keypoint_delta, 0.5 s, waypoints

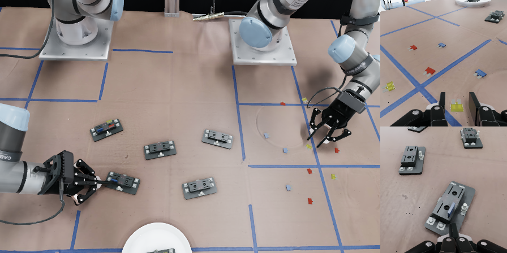R -205 778 251, 72 68 16, 22 0 -98, 0. L 449 767 402, -60 51 -62, -72 0 69, 32. Camera 798, 5 86 50, 100 -6 0

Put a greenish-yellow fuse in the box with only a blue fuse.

R500500500499500505501500496 L499516501506499495497499504
